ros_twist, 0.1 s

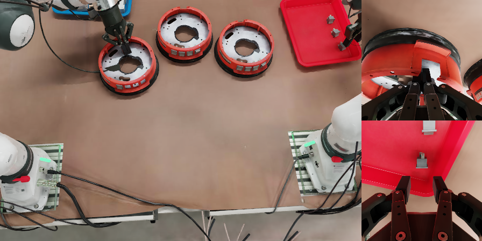R 401 -698 76, -12 -4 -99, 36 -93 0, 38. L 435 181 48, -44 -23 -87, 49 -87 -2, 0. Camera -249 8 1085, 34 -2 -94, -7 -100 0

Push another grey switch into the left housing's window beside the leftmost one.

right_twist: {linear: {x: 0.001, y: 0.000, z: -0.015}, angular: {x: 0.00, y: 0.00, z: 0.00}}
right_gripper: {position: 0.038}
left_twist: {linear: {x: 0.000, y: 0.000, z: 0.000}, angular: {x: 0.00, y: 0.00, z: 0.00}}
left_gripper: {position: 0.000}
